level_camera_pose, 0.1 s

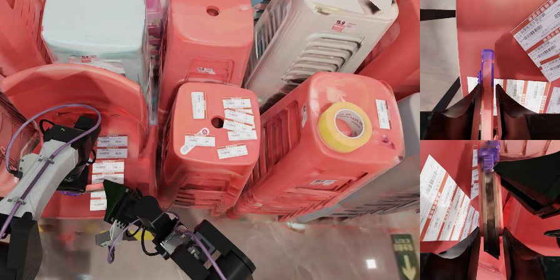R -133 892 192, -87 32 38, -30 -95 11, 29. L -222 897 189, -37 91 -18, -8 16 98, 18. Camera 975, 15 92 36, 99 -17 0
R467723298413532538470405511029 L444724297463591482492516598018

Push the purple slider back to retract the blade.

R468720301413527542474404508000 L446723299469594487493511599018
